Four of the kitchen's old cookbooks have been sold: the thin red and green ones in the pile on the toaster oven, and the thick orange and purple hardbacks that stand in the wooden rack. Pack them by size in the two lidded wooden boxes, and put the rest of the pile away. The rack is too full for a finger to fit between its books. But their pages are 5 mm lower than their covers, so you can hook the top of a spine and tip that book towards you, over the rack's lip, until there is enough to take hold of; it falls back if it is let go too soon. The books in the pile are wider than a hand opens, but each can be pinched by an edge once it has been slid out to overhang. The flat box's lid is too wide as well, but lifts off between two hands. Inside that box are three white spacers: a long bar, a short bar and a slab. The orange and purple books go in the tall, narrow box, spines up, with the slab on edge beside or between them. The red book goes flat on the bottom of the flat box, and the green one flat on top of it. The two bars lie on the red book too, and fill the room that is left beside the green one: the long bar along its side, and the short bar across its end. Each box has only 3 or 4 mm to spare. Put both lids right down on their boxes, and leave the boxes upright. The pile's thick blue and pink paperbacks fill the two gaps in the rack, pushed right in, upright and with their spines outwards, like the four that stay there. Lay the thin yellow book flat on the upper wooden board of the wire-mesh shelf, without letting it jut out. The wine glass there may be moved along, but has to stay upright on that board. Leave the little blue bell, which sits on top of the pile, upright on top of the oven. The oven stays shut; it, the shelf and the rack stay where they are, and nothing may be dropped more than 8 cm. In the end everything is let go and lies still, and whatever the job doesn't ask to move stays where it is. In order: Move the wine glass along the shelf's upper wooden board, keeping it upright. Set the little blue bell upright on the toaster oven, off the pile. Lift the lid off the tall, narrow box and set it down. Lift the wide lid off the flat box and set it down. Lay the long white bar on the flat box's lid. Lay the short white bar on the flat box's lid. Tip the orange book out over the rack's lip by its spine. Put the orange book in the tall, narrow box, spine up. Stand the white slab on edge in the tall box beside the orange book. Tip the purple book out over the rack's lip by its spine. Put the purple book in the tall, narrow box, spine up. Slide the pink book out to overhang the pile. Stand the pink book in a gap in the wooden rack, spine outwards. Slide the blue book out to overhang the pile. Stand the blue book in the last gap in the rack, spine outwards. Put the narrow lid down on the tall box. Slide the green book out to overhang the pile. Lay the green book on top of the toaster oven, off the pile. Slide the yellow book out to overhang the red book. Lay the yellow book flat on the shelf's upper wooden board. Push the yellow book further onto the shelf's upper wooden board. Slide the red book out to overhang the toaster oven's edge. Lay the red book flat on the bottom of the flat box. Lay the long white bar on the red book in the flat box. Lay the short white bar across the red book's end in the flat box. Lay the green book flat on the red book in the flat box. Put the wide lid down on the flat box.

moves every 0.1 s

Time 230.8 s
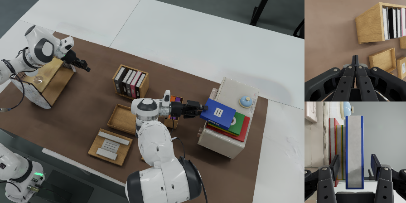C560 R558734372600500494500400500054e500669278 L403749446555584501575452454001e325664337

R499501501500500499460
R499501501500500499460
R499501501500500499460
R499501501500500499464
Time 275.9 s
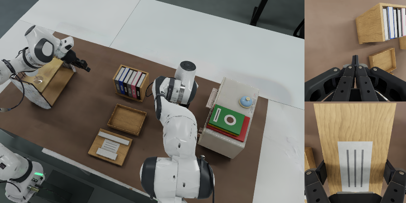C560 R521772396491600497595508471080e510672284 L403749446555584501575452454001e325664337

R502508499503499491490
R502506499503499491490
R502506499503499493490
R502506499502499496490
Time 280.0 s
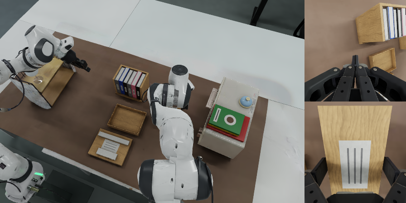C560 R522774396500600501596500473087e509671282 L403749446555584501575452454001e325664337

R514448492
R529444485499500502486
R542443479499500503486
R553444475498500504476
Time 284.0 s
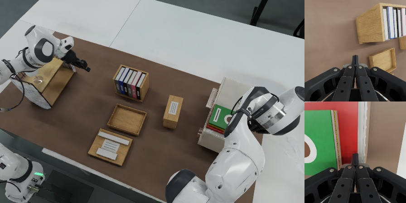C560 R602741349484599506589516457000e525665264 L403749446555584501575452454001e325664337

R495499501
R495497500
R496497500
R496497500
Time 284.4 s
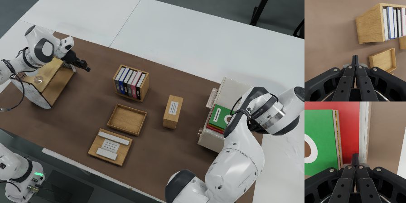C560 R601741349484599506589517458000e525665263 L403749446555584501575452454001e325664337

R497498500
R498499500
hold
hold
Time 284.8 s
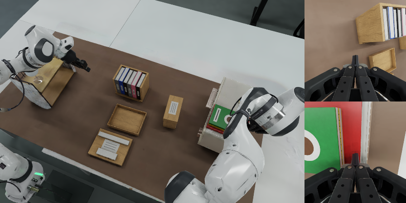C560 R601740349484599507589517458000e524665262 L403749446555584501575452454001e325664337

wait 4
R496500505
R491500510
R486500513
R484500515500502500500
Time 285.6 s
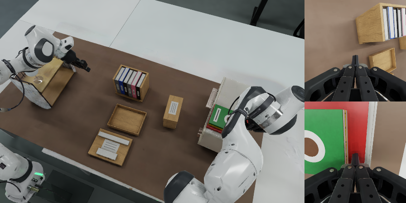C560 R599740351484599507590517460000e524665262 L403749446555584501575452454001e325664337

R482500516
R482500515500503500500
R482500513500503501500
R483500511500503501500
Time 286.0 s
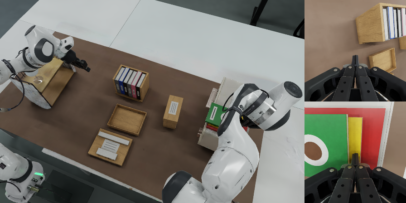C560 R595740355485599507590517460000e523665263 L403749446555584501575452454001e325664337

R485500509500503501500
R488500506500503501500
R489500506500503501500
R489500506500503501500
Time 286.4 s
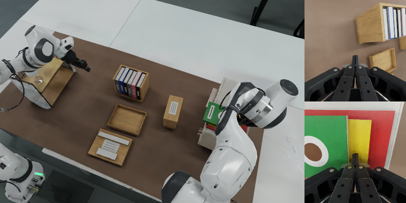C560 R592741357485599507590517460000e523665263 L403749446555584501575452454001e325664337

R488499506500503501500
R487499507500503501500
R488500506500503501500
R490500504500503501500
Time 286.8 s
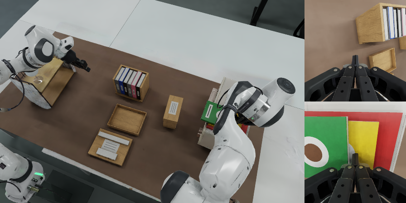C560 R590741358484599506590517460000e523665263 L403749446555584501575452454001e325664337

R493500503500503501500
R495500501500503500500
R495500501500503501500
R495500501500503501500
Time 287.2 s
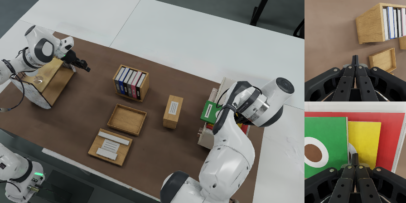C560 R589741359484599507590517459000e522665263 L403749446555584501575452454001e325664337

R496500501
R497500501
R498500500
hold
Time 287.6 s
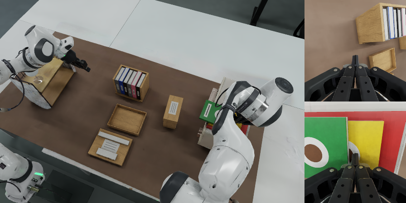C560 R588741359484598507589517458000e522665263 L403749446555584501575452454001e325664337

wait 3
R502488495501501498500
R503476491501502496500
R488469481501507487515
R473466471501511478515
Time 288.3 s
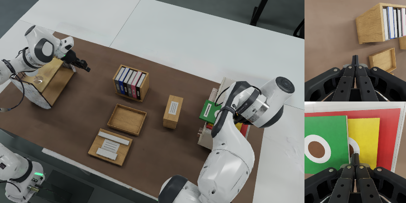C560 R588736357490599508587513453007e520664257 L403749446555584501575452454001e325664337

R455468464502514471526
R442469460503514467514
R443475461503511466520
R450481465503507464509
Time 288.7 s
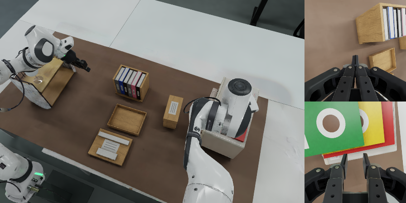C560 R571727349521597508580488441032e509661235 L403749446555584501575452454001e325664337

R463490476501501464513
R473496485499497463505
R482502497496490462505
R488506506494486461500
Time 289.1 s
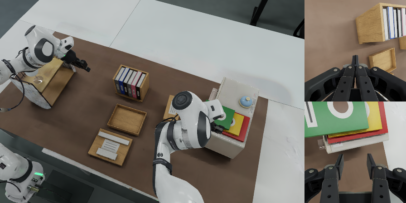C560 R559727345554584510573459445041e501664222 L403749446555584501575452454001e325664337

R492508513492482461500
R494509517490480461500
R495508519490479461500
R494507521489479462500
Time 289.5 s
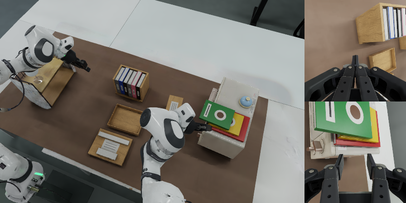C560 R553732349579559517561429465041e497664222 L403749446555584501575452454001e325664337

R493508524489479462500
R491509527489478462500
R490511531489478462500
R488512532489478462500
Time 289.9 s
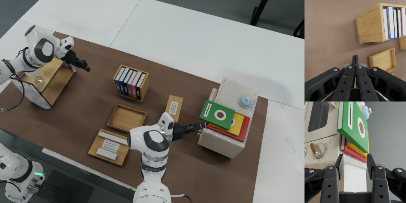C560 R549736353590529533535408485041e493664225 L403749446555584501575452454001e325664337

R490509530490482467500
R490506528491485471500
R493501526494489477500
R495498524496491482500
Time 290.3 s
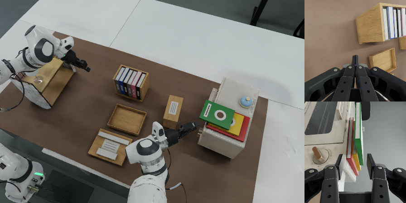C560 R545741357589508545510401498041e493663232 L403749446555584501575452454001e325664337

R497496522498494487500
R498494519499495490500
R499492517500497493500
R500491516501498495500
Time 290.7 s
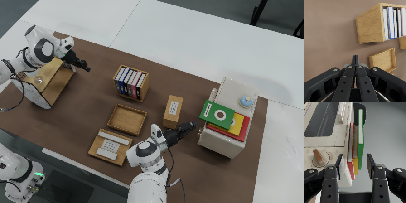C560 R544742359587504549503400501041e493662236 L403749446555584501575452454001e325664337

R501491515502499496500
R501491515502499496500
R501491515502499496500
R501493514
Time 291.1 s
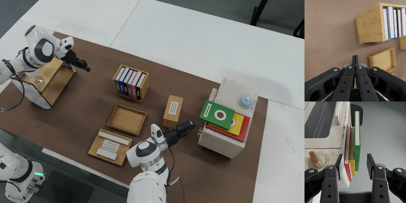C560 R544740360587500550500400500041e493662236 L403749446555584501575452454001e325664337

R501496512
R501498509
R500500505
hold
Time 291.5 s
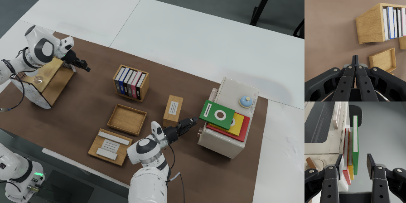C560 R545740363587500550500400500041e494662240 L403749446555584501575452454001e325664337

hold
R499499497
R499498497
R500498497
R500498497
R500498497
R500498497
R500498497
R500498497
R507498501
R514498505
R514498505
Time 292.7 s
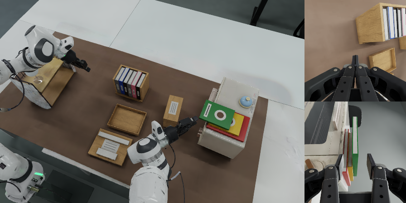C560 R546739363587499550499400499041e494662240 L403749446555584501575452454001e325664337

R518500507
R517502509
R517504511
R513506511
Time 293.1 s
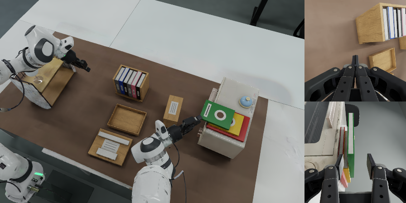C560 R550737364587497550497400498041e495662241 L403749446555584501575452454001e325664337

R512507512498500503500
R510508513498500503500
R511508514498500503500
R512508515498500503500
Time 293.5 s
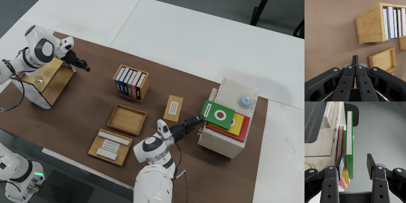C560 R552737364587497550497400498041e495662241 L403749446555584501575452454001e325664337

R513509516498500503500
R511510515498500504500
R509510514499500504500
R506510512499500503500
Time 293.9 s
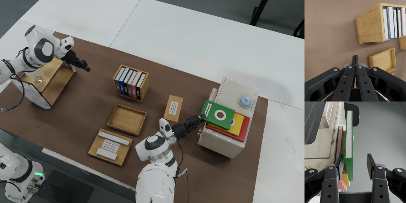C560 R554737366587497549497400499041e496662242 L403749446555584501575452454001e325664337

R505509511499500503500
R504509511498500503500
R504509510499500503500
R504508510
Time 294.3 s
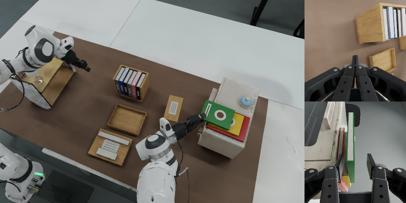C560 R555738367587498550499400499041e496662244 L403749446555584501575452454001e325664337

R503507507
R502505504
R500502502
hold
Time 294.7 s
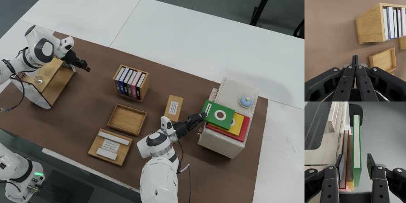C560 R556740369587500549501400500041e498662247 L403749446555584501575452454001e325664337

R498497498
R499497498
R499497497
R499497497
R499497497
R499497497
R499497497
R499497497
R499497497500500499460
R499497497500500499460
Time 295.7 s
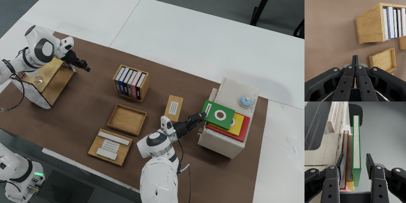C560 R556740369587500549501400500031e498662247 L403749446555584501575452454001e325664337

R499498497500500499461
R499499497500500499476
R499500498499500500487
R499499498499500500487
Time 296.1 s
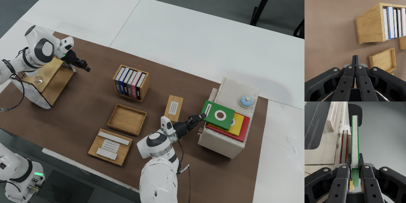C560 R556739369587500549500400499013e498662246 L403749446555584501575452454001e325664337

R499499499500500500487
hold
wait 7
R500493502
R500486503
